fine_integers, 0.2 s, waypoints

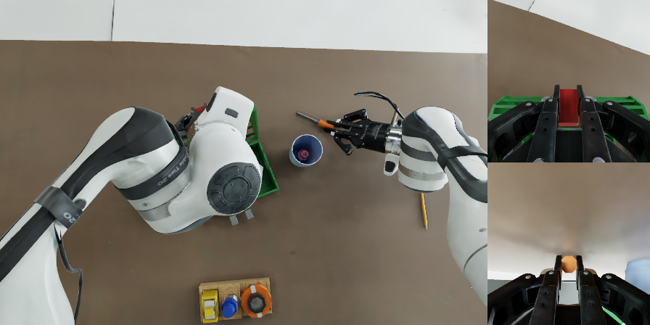R 692 -260 15, 34 72 -60, -90 43 0, 19. L 664 81 217, 55 23 -80, 39 -92 0, 23. Camera 449 0 875, 16 -2 -99, 2 -100 2
69169,-25974,1486,-12261,19275,6090,1850,66379,8122,21735,-28154,-5691,-9275,2280

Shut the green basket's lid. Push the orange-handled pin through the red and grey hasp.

69167,-25972,1490,-12260,19273,6094,16,62115,6871,22446,-27477,-5529,-10694,34
